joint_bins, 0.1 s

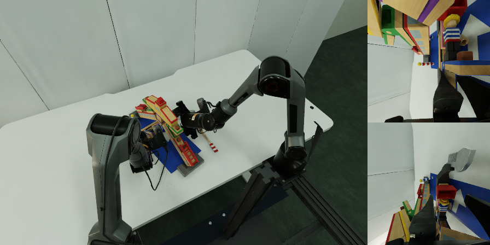R joints 47 112 -43 47 -33 68, 359 -57 88, 76 24 -61, -60 -12 -79, 73. L joints -38 121 -35 -24 -50 78, 367 103 55, 80 -24 -55, -59 -12 -80, 30. Camera -179 207 804, 55 -30 -78, -48 -88 0

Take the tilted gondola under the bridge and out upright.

128 128 128 128 128 128 189 128 128 128 128 128 128 0
